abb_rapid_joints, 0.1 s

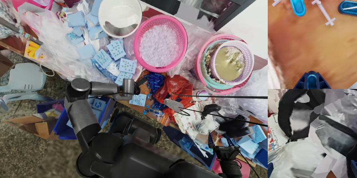R joints 25 -16 -49 -107 95 -73 17, 236 -427 153, 76 27 -60, 35 -94 2, 101. L joints -41 60 -75 -107 -141 -49 -134, 305 210 16, 23 -12 -97, -45 -89 0, 11. Camera 228 191 993, 6 3 -100, 43 -90 0
T_ROB_R: MoveAbsJ [25.0,-15.6,-48.7,-106.7,95.0,-72.7,16.7], vmax, fine, tool0;
T_ROB_R: g_MoveTo 101.0;
T_ROB_L: MoveAbsJ [-40.7,60.0,-75.2,-106.5,-140.6,-49.2,-133.8], vmax, fine, tool0;
T_ROB_L: g_MoveTo 10.7;

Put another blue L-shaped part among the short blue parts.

T_ROB_L: MoveAbsJ [-40.8,60.5,-75.1,-107.6,-140.3,-49.8,-133.9], vmax, fine, tool0;
T_ROB_L: g_MoveTo 0.0;
